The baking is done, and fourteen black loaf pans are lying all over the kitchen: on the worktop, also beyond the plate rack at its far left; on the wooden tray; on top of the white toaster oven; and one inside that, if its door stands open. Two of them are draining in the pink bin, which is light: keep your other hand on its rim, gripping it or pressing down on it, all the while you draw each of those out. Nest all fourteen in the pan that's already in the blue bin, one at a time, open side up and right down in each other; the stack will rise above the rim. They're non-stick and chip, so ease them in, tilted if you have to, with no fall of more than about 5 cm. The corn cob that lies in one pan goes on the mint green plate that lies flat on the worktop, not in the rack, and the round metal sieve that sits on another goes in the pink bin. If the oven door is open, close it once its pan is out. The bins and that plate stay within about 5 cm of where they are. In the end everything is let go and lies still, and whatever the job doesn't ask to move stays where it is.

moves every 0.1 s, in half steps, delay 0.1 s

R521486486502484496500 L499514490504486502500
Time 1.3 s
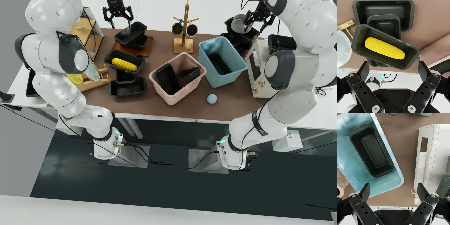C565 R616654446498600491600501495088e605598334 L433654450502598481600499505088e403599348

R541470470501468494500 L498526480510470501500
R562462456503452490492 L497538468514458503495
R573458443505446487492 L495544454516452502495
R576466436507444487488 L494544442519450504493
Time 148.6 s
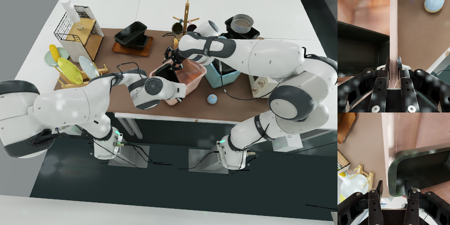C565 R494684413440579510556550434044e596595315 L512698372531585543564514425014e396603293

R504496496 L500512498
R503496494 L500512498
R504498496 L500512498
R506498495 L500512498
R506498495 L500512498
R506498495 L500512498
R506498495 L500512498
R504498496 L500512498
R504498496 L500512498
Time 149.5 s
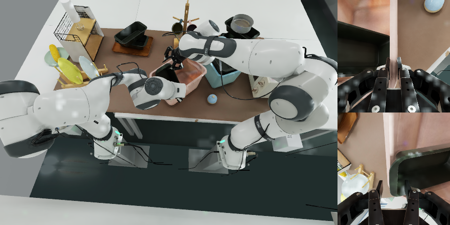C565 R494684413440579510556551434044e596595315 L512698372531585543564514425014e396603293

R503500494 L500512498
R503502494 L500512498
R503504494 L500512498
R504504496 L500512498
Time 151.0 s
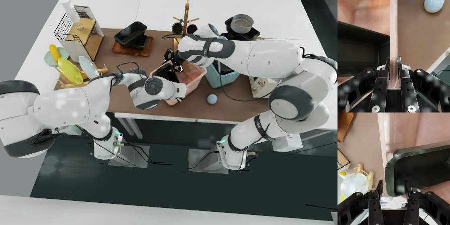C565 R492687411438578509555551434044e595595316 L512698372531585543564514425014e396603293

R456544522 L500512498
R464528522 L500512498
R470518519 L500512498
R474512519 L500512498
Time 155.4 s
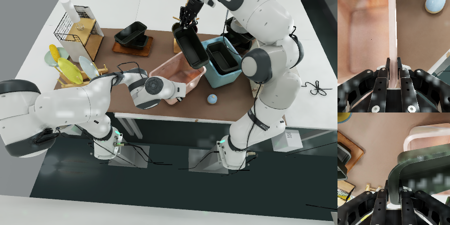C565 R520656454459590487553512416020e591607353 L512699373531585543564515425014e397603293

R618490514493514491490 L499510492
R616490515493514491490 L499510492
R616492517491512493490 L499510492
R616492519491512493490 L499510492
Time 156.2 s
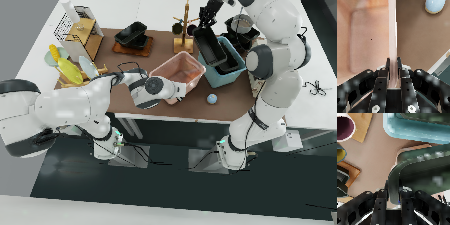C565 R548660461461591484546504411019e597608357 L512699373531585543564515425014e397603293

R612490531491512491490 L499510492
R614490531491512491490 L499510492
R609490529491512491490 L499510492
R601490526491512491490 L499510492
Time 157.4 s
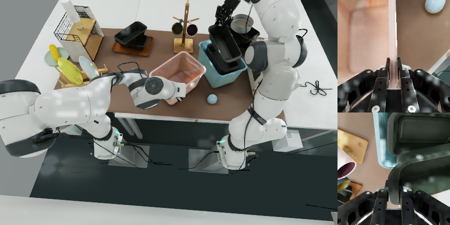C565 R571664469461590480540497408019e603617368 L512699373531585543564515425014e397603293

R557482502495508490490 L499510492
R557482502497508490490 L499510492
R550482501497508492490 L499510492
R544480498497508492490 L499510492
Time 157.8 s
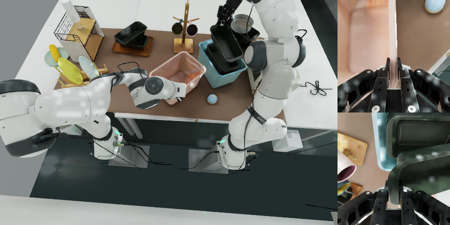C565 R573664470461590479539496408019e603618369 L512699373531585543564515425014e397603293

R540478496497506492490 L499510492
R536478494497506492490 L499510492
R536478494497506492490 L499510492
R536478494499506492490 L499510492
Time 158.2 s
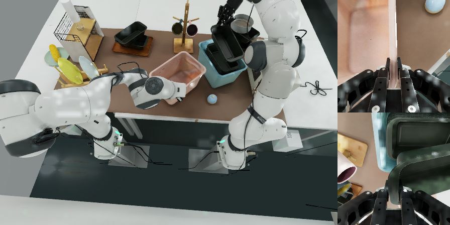C565 R574664470461590479539496408019e604618370 L512699373531585543564515425014e397603293

R532482497499506492490 L499510492
R524488498499506492490 L499510492
R514496497497506492490 L499510492
R506500497497504494490 L499510492
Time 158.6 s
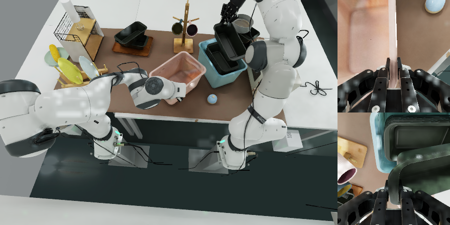C565 R578661470462590480538495408019e605619370 L512699373531585543564515425014e397603293

L499510492
R498504500 L499510492
R496504500 L499510492
R494502501 L499510492
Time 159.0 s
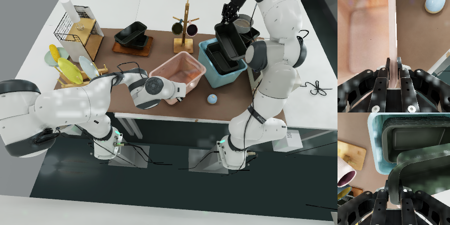C565 R579661470464591479536493407019e605619370 L512699373531585543564515425014e397603293

R494502501 L499510492
R496502500 L499510492
L499510492
L497510492
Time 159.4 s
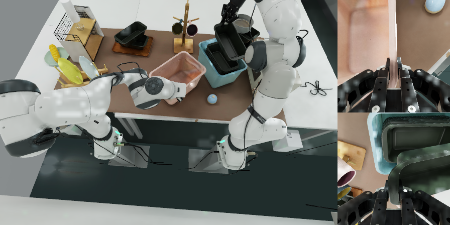C565 R578661470464591479536493407019e604619370 L513699373531585543564515425014e397603293

L497510492
R501528506498502502490 L497508492498500502536
R501558508494504505490 L497506490498500502536
R499584512490504505490 L497504490498500502536
R499600512488504505490 L495496492498500500524
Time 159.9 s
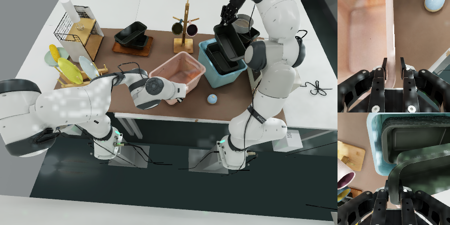C565 R578666470464590477536491407019e604620371 L512701372530586542564514424038e397603294

R497600512488504503490 L489460491500498500512
R497594510490502501490 L482428484
R497578508492502501490 L475400488
R494564505494502499490 L467380495
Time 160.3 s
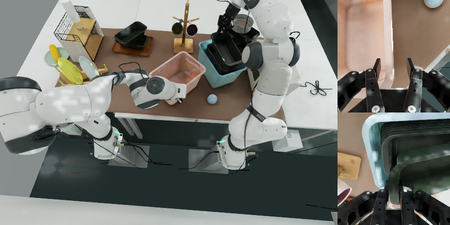C565 R578680472463589472535485408019e604625375 L512700371529587540564513424050e396602295

R496546502 L456388522504498502500
R496534502498500498490 L446404544502498504500
R498524500 L442430560500496504500
R500520500 L442448568501498506500
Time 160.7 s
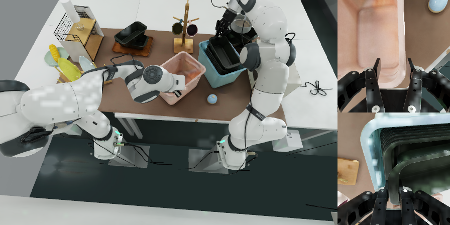C565 R578688473464588469535481408019e604628378 L507689377526588540565514425050e391603293

R500520502500502500490 L445458572501498506500
R502520502 L445464576501498508500
R502518502500502500527 L449466577499498508500
R502514500500502500527 L454468579497498508500
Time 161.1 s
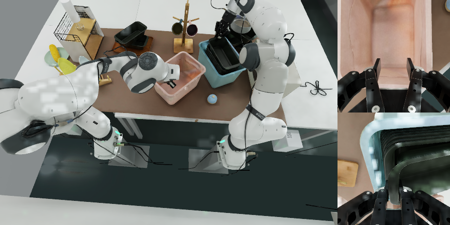C565 R578690473464588468535481408019e604629378 L499687388522589540566516427050e391602295

R502510500500502500527 L458470579497498508500
R502508500500500500517 L460472580495498509500
R512486503502500498500 L462474580495498509500
R523464506504498496500 L462474580495498509500
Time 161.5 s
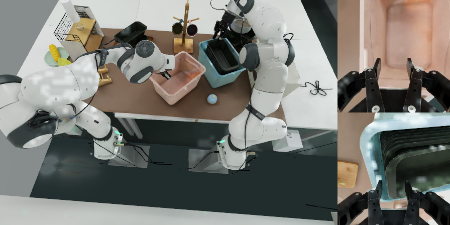C565 R578690473464588468535480408046e604629378 L491687402517591539568518429050e394601299

R543450504509496487500 L462472582495500509500
R560440502510494483500 L462472582495500509500
R578448498514492477500 L462470582495500509500
R586454494518490474500 L462470580495498507500
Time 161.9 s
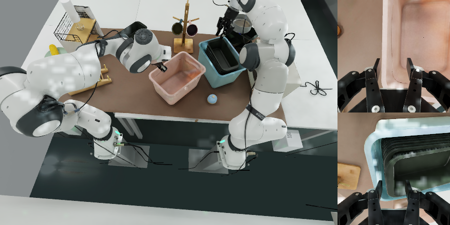C565 R585684475472592472534482408046e604628377 L484687415512592537568519429050e398598306

R592462493519486472500 L462470580495498507500
R592468493521484470500 L462470580495498509500
R592474497523482470500 L462472582497500508500
R592478497523482468500 L464472582497500508500
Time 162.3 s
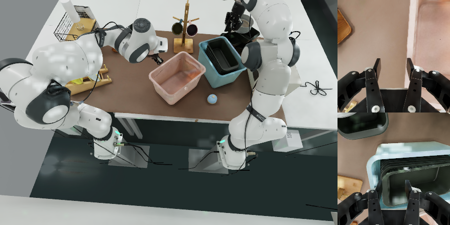C565 R597678476486597480535485408046e604624374 L478687426507594535569520431050e401597313

R591480501523482468500 L462474582495500509500
R591480505523482470500 L462476582495498509500
R588482513523482470500 L462478584495498509500
R586484520523480470500 L462480584495498507500
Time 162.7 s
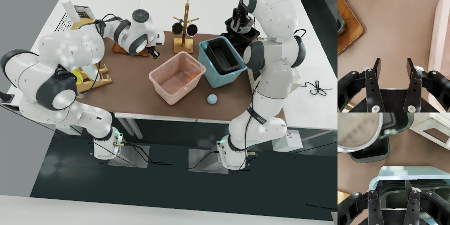C565 R610674480505600492539491408046e603618369 L472688438502594533570522432050e404596322

R583490526523480470500 L464480584495500507500
R580494532523482470500 L462480584495500509500
R578502537523482472500 L462478584495500509500
R576508539521482472500 L464478584495498509500
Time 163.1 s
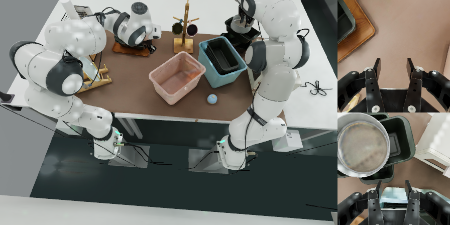C565 R622671488522597506543496410046e602615366 L465691451498595530570523433050e406596333

R572524535520484476500 L464478586495498509500
R570536533516484478500 L462478586497498508500
R550532513509488485500 L462476586497500508500
R530522499503490492500 L462476586495500509500
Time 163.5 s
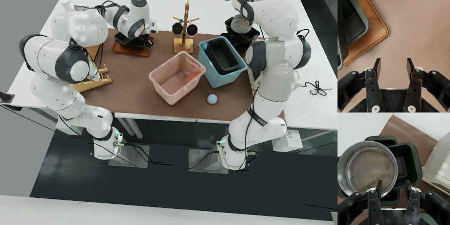C565 R633675497534592519548501412046e603614365 L458694465492596527571524434050e407599346

R515510490500492496500 L462474586495500509500
R511504489500494498500 L464474588495498509500
R511502487500494498500 L464474588497498508500
R511502487 L464474588497498508500
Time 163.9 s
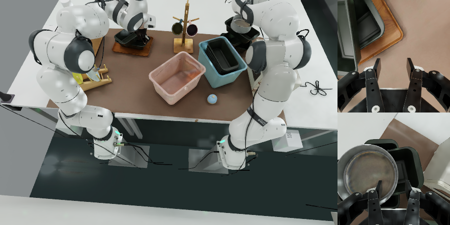C565 R634676497535592520549501413046e603614365 L452696475488596524571525434050e408602356

R509502487 L464472588497498508500
R505502487 L464472588495500507500
R501500490 L478466562496500504500
R499500494 L480468558496500504500
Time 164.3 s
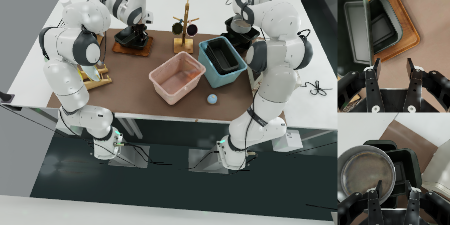C565 R635676496535591521551500414046e603613364 L445698488484596521572526435050e408607366

L481468552
L481466548499502506500
R500500504 L487462535
R500500504 L491466529
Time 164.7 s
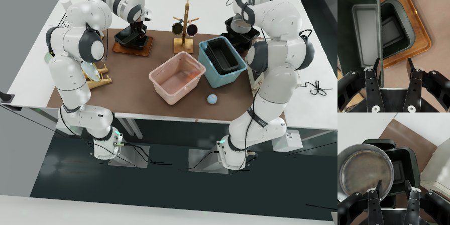C565 R635676495535591521551500414046e603612363 L442701495482596519572526436050e409611374

R500500504 L494466523
R500500504 L494466521
R500500504 L494466519500502502500
R500500504 L494464517
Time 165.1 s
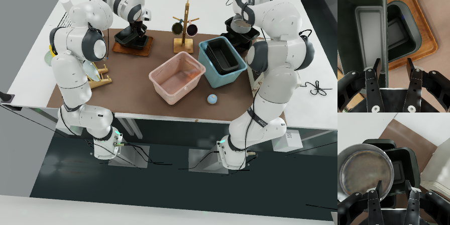C565 R635676495535591521551500414046e603612363 L440704499481596519572527436050e409614377

R500500504 L494464517
R500500504 L495462515
R500500504 L495462515500504504500
R500500504 L497458510
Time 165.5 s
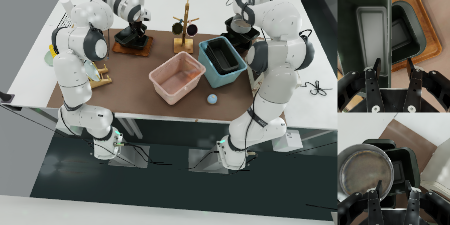C565 R635676495535591521551500414046e603612363 L439706501481596518572527436050e409616379

R500500504 L501454508
R500500504 L502452504
R500500504 L502450502
R500500504 L504448502
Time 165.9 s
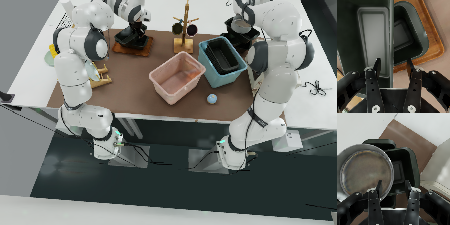C565 R635676495535591521551500414046e603612363 L438707502480596518572527436050e409617380

R500500504 L504448502
R500500504 L504454500
R500500504 L505466493
L503480490
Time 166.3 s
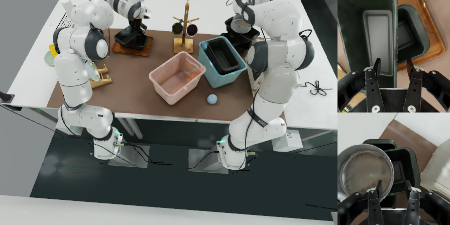C565 R635676495535591521551500414046e603612363 L438702503480596519571528435050e409617380

L501492490
L497498490
L497504492
L497506492
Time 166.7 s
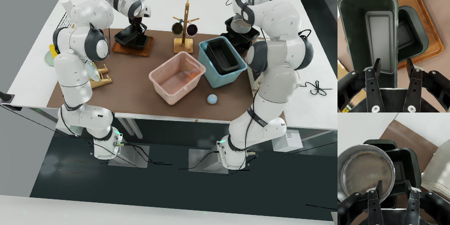C565 R635676496535591521551500414046e603613363 L439699503479596520570529435050e410616379

L499506492
L501504492
L503502494
L504500498
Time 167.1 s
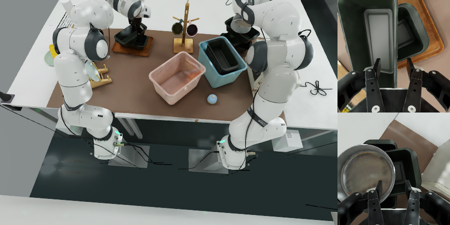C565 R635676496535591521551500414046e603613363 L438700502479596519570528435050e410616379

hold
hold
L502500504
L500502504
